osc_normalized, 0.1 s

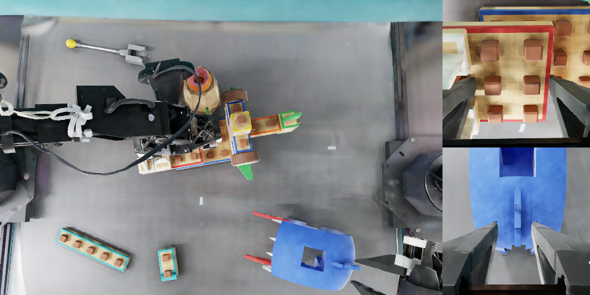R -146 -249 198, 11 53 -84, 98 -22 -1, 27. L 75 54 76, 0 1 -100, 20 -98 0, 60. Camera -13 -23 721, 12 0 -99, 2 -100 0

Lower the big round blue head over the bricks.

[0.000, 0.005, -0.013, 0.000, 0.000, 0.000, 0.19, 0.000, 0.000, 0.000, 0.000, 0.000, 0.000, -0.85]
